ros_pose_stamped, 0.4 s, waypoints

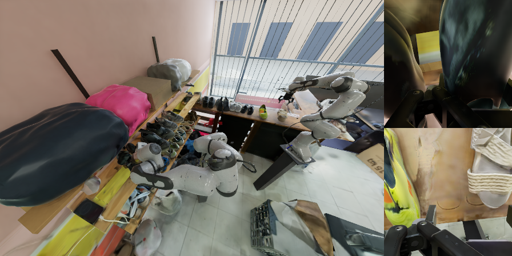R 539 -693 216, 0 0 -100, -64 -77 0, 89. L 2 1071 251, 28 70 -66, -83 52 21, 69. Camera -481 698 968, 72 -13 -69, -18 -98 0
right_pose: {position: {x: 0.5387, y: -0.6928, z: 0.2159}, orientation: {x: -0.941, y: 0.340, z: 0.000, w: 0.002}}
right_gripper: {position: 0.0888}
left_pose: {position: {x: 0.0017, y: 1.0710, z: 0.2512}, orientation: {x: -0.403, y: 0.817, z: 0.276, w: 0.306}}
left_gripper: {position: 0.0685}

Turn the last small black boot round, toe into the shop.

right_pose: {position: {x: 0.5388, y: -0.6926, z: 0.2159}, orientation: {x: -0.941, y: 0.340, z: 0.000, w: 0.002}}
left_pose: {position: {x: 0.0009, y: 1.0951, z: 0.2272}, orientation: {x: -0.421, y: 0.810, z: 0.280, w: 0.298}}
left_gripper: {position: 0.0289}
